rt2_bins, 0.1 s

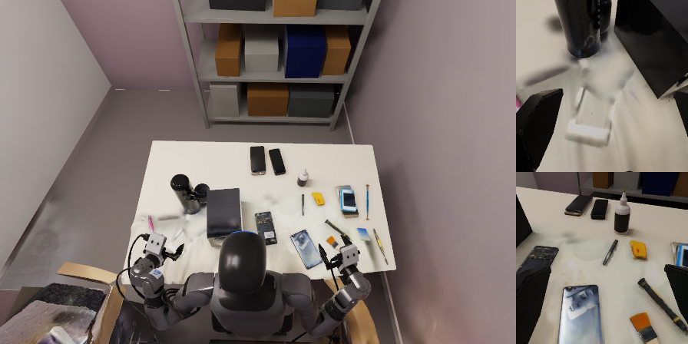R 165 -275 188, 89 37 -27, 37 -93 -4, 82. L 161 276 171, 75 -29 -59, -35 -94 2, 82. Camera -111 -33 1180, 48 1 -88, 2 -100 0

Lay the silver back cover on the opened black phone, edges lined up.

0 130 128 127 128 129 128 0 128 128 128 128 128 128 0
